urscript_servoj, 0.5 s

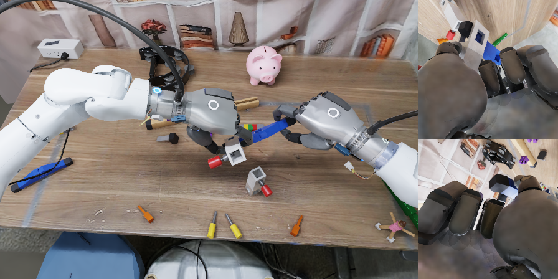R joints -69 -63 3 -113 -40 31 -8, 495 -155 248, 46 46 -76, -64 -42 -65, 18, tips -34 -151 232, -35 -178 232, -9 -140 134, 11 -142 126, 27 -153 114. L joints 10 46 48 -100 34 -50 -18, 440 -46 238, 6 -32 -95, 30 -90 32, 31, tips -40 149 227, -40 189 228, -13 148 138, 9 151 137, 24 157 119. Camera 111 -3 786, 53 2 -85, 3 -100 0
servoj([-1.1993, -1.0912, 0.0584, -1.9688, -0.6951, 0.5392, -0.1434]) # right
rq_move(207) # right
set_thumb([-0.034, -0.151, 0.232]) # right
set_index([-0.035, -0.178, 0.232]) # right
set_middle([-0.009, -0.140, 0.134]) # right
set_ring([0.011, -0.142, 0.126]) # right
set_little([0.027, -0.153, 0.114]) # right
servoj([0.1754, 0.8052, 0.8396, -1.7431, 0.5962, -0.8791, -0.3214]) # left
rq_move(172) # left
set_thumb([-0.040, 0.149, 0.227]) # left
set_index([-0.040, 0.189, 0.228]) # left
set_middle([-0.013, 0.148, 0.138]) # left
set_ring([0.009, 0.151, 0.137]) # left
set_little([0.024, 0.157, 0.119]) # left

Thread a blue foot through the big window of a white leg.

servoj([-1.1908, -1.0696, 0.0252, -1.9991, -0.7214, 0.5080, -0.1334]) # right
rq_move(255) # right
rq_move(255) # left
